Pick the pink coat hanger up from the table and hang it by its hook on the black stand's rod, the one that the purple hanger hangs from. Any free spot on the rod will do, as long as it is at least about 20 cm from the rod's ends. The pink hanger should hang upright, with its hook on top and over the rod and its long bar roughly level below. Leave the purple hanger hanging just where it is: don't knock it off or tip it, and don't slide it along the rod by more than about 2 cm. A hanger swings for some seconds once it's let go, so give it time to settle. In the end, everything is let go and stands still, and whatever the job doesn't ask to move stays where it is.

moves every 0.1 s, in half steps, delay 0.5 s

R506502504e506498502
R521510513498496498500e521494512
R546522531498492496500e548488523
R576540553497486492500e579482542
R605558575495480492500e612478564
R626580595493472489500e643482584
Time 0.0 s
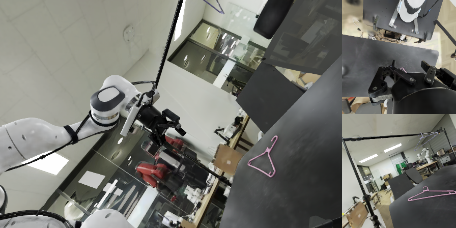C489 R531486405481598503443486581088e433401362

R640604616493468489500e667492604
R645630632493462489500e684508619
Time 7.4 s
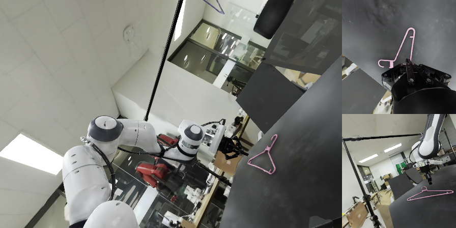C489 R580554475516599498405516528001e495424414

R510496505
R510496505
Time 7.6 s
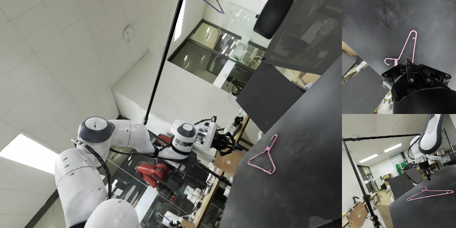C489 R580549474520598497406520529001e492420413

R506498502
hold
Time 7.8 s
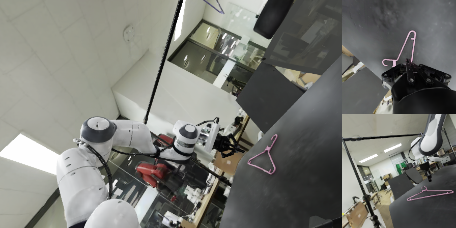C489 R580552474518598496406519528001e492421414

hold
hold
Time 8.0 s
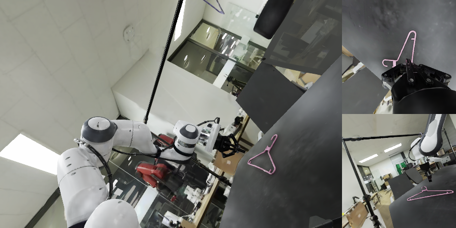C489 R580552474518598496406519528001e493422414

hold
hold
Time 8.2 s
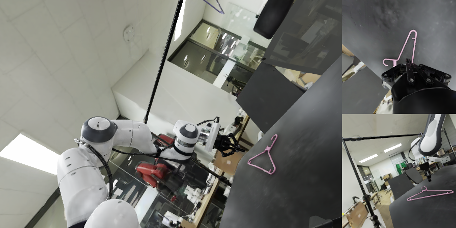C489 R581551474519598497406519528001e493422414

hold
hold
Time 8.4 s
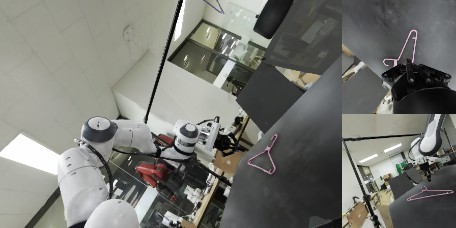C489 R582551474519598497406519529001e493422414

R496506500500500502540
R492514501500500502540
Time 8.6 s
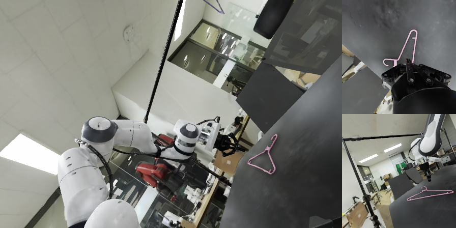C489 R582551474519598497406519529001e493422414

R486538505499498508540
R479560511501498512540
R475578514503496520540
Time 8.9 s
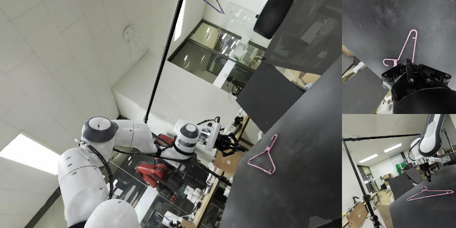C489 R581552474519598497406519529001e493422414

R477584516504496524540
R483578515504496524540
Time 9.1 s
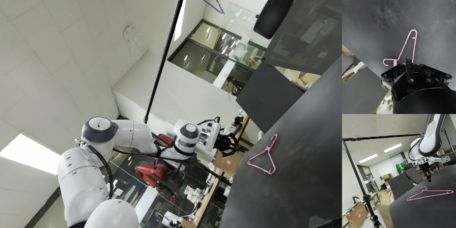C489 R581552474518598497406518529008e493422414

R491556511505496518537
R495544510503498514527
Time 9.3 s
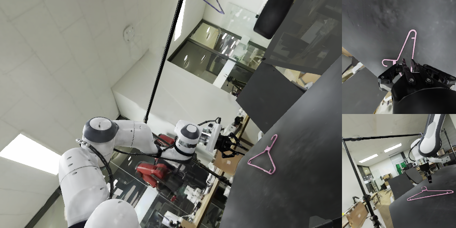C489 R580554474517599497406517529028e494423415

R495536510503498510517
R493530510501498508508
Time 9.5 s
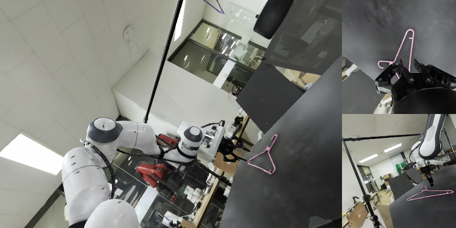C489 R578560475512599497405512528047e496426416

R491526507501500508500
R494524506501500508500
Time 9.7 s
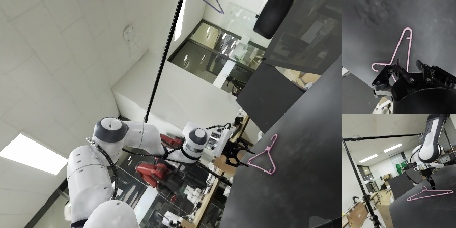C489 R576566476507600498404507527067e499429417

R494520504502500506500
R496518504
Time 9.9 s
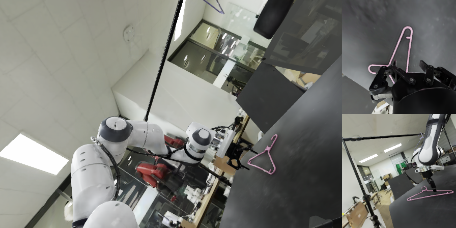C489 R576569476504600499404504526085e501432417

R496518502
R498516504
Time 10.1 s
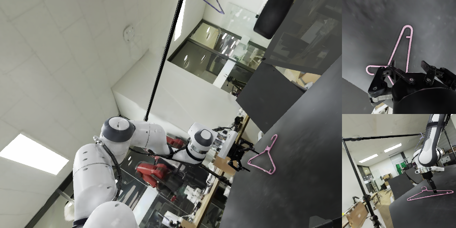C489 R576572477503600499403503526089e502433418

R498512504
R500506504
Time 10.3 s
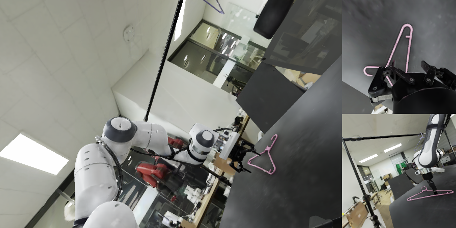C489 R575574477502600499403502525089e503434418

R500502504
hold
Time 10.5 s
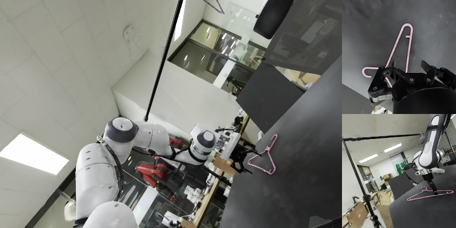C489 R575575477501600499403501525089e503435419

hold
R498506504
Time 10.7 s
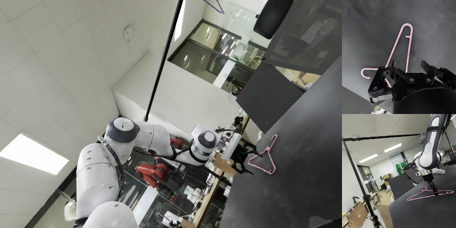C489 R575576477501600499403501525089e504436419

R496512504
R496516502
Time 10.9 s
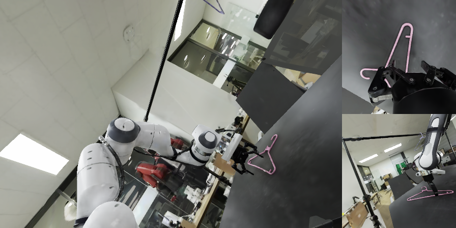C489 R575577477501600499403501525089e504436419

R496520504
R496520504
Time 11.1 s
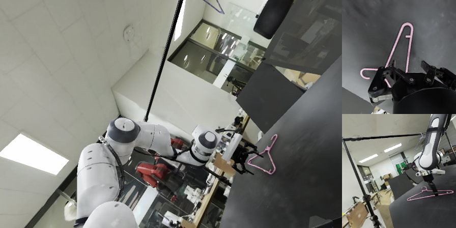C489 R575577477501600499403501525089e504437419

R498520506
R502514506
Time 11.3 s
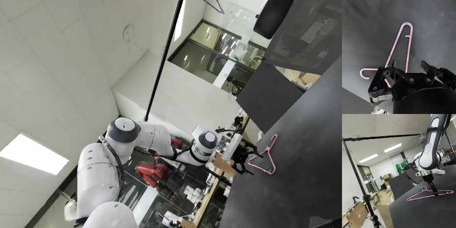C489 R574577478500600499403500525089e504437419

R504510506
R504504506502500498460
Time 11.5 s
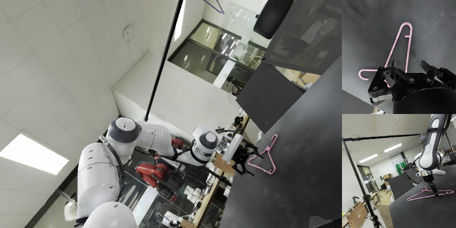C489 R574578477499600499403500526089e505437419

R504502506502500498460
R504502504502500498460
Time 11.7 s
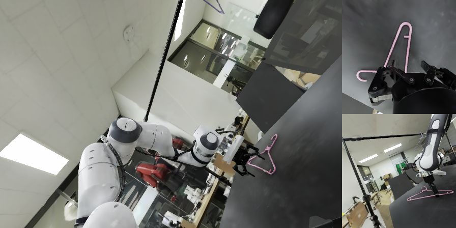C489 R573579477499600499403499525089e505438419

R504502504502500498460
R504502502502500498460
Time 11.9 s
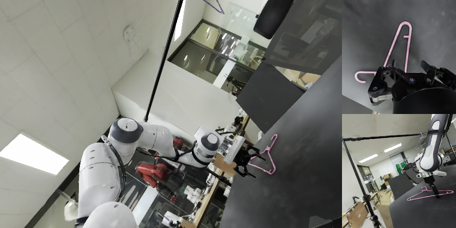C489 R573580477498600499403499525089e505438419

R502502502502500498460
R502502500502500498460
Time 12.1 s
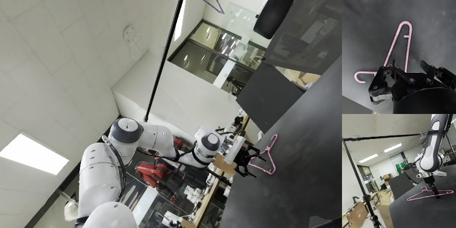C489 R573581478498600499403499525080e505439420

R500500498500500498466
R498500498500500500477
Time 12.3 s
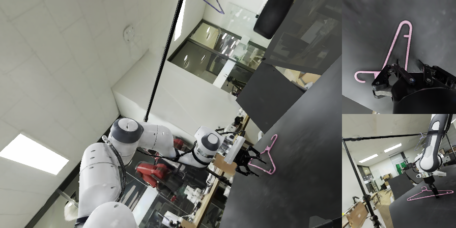C489 R573581478499600499403499525060e505439420

R496500498500500500487
R496500498500500500494
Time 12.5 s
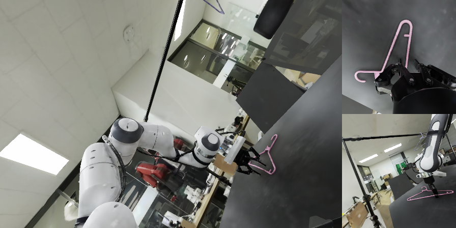C489 R573581478499600500403499525039e506439420

R496500498500500500494
R496500498500500500494
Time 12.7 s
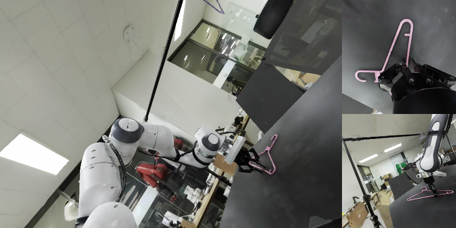C489 R574581478500600500403499525019e506439419

R496500496
R496500496
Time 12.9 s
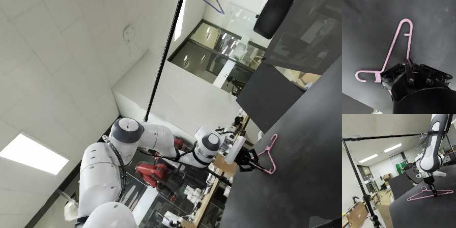C489 R574581478500600501403500526006e506439419

R496500496
R496500496
R496500496
R496500496
R496500496
R496500496
R496500496
R496500496
R496500496
R496500496
R496490496
R496480496
R498448494
R501418490498500498494
R509376481497504492494
R512346467493506485494
R518330449486512477494
R520326437482518469494
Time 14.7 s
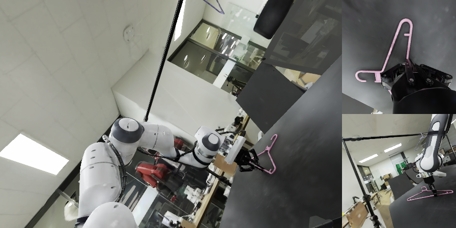C489 R574581479500600501403499526006e506439419

R519340435479522462494
R515356435479524458494
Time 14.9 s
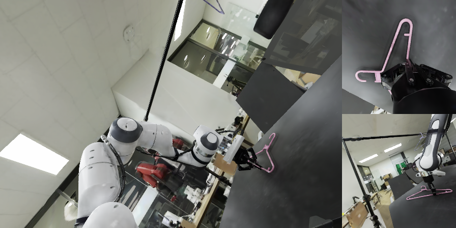C489 R575577479501600502403501526006e505437418

R515370435477526456494
R518378437479526454494
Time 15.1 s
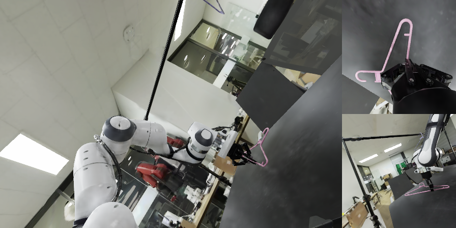C489 R578567479506600502404505526006e502431416

R524378438477528454494
R526378438477528454494
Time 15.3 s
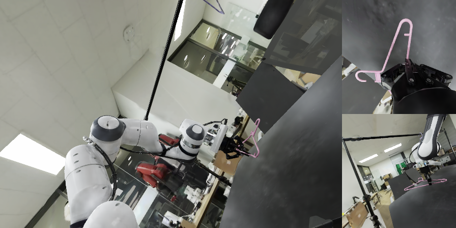C489 R581556475514599498405514528006e496425415

R530374438477528454494
R532372440477528454494
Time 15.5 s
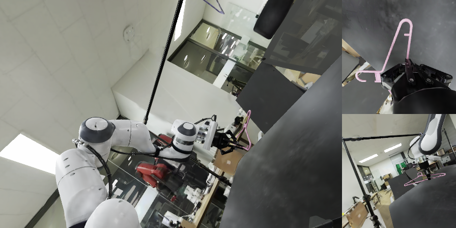C489 R584546472525596492409526531006e490420414

R534370440475528452494
R538366441475528452494
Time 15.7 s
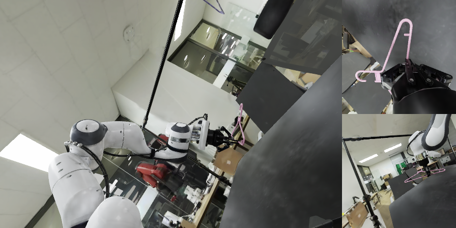C489 R586538468536592486414538534006e485416413

R542364445473528450494
R546360447473528450494
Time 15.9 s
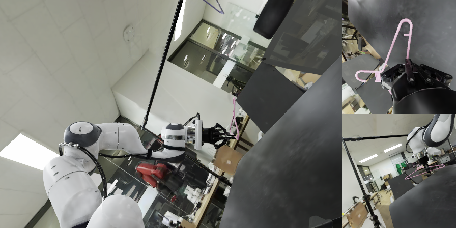C489 R588531464545587479421550535006e481414412

R548356451471528450494
R549356453471526450494
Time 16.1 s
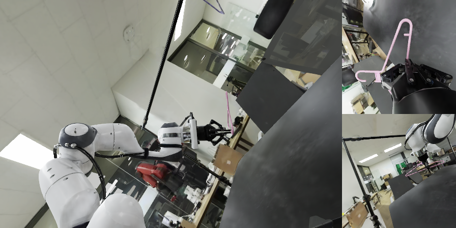C489 R591524460553580471428560536006e478412412

R549354455469526450494
R551356457468526448494
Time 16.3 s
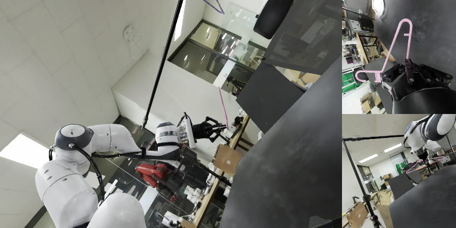C489 R593517456559572463437569535006e476411411

R553356458466526447494
R553356462466524447494
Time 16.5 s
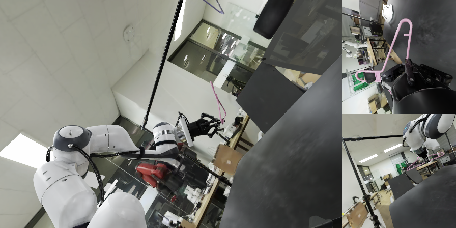C489 R595509452564563455446578532006e475411411

R555346460465524449494
R555336458465524451494
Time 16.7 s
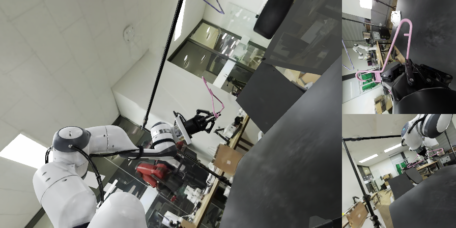C489 R598501448567553448456585528006e474411412

R557326456469520456494
R540362473480514467494
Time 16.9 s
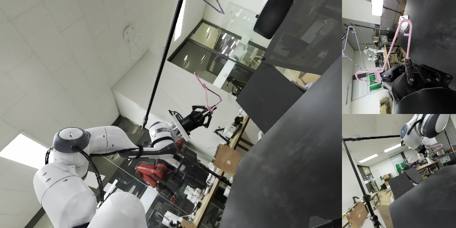C489 R601493444569542441465591523006e473411413

R538358473482512471494
R536350468485510479494
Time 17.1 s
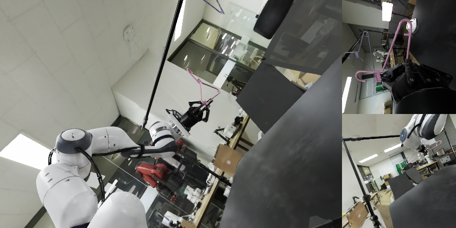C489 R604485440569529434475595516006e474413416

R543332459489508481494
R532362470493508485494
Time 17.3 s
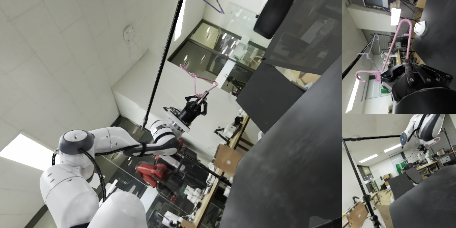C489 R608476436568517429484598509006e474414418

R526372470497506490494
R524378472499504492494
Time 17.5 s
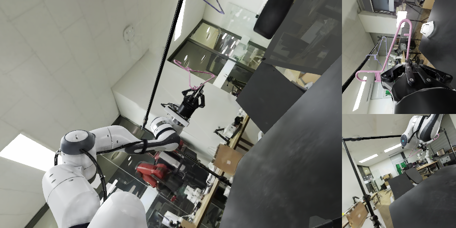C489 R612468433567510427491599505006e475415418

R517390479499502492494
R515402483501502492494
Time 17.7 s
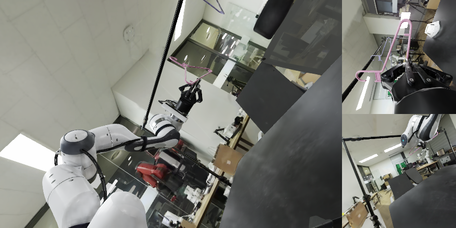C489 R615461430567505426494600501006e476415418

R509426493500500494494
R504442498
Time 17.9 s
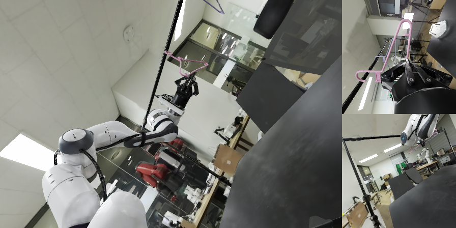C489 R618453427566502425496600500006e476415417

R502452504500500494494
R502456504500500494494
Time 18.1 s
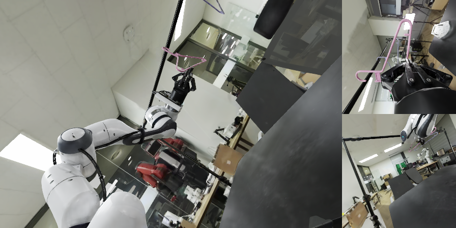C489 R620447425565501424497600499006e477414416

R502456504500500494494
R502456504500500494494
